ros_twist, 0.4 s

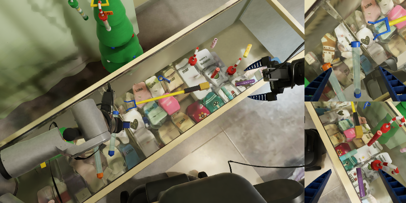R 368 -419 95, 21 59 -78, 98 -16 15, 102. L 354 153 69, 17 -5 -98, -32 -95 -1, 102. Camera 186 31 910, 25 -6 -97, -25 -97 0

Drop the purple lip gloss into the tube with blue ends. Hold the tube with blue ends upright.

right_twist: {linear: {x: 0.006, y: -0.006, z: -0.100}, angular: {x: -0.80, y: 0.43, z: 0.17}}
right_gripper: {position: 0.102}
left_twist: {linear: {x: 0.000, y: 0.000, z: 0.000}, angular: {x: 0.00, y: 0.00, z: 0.00}}
left_gripper: {position: 0.102}
